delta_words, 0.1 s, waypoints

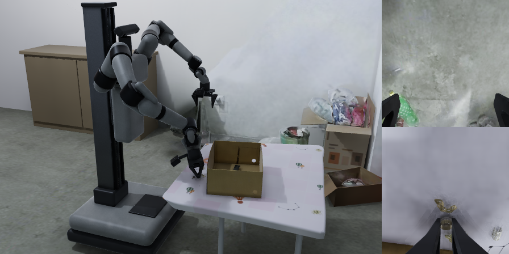R 33 817 1610, 18 98 1, -9 0 100, 11. L 78 658 2168, 0 100 0, -95 0 32, 89. Camera 830, 0 34 94, 100 0 0

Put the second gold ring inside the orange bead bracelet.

R left 1 up 5 near 1 tipaway 0 close 11 L right 0 tipleft 1 close 1
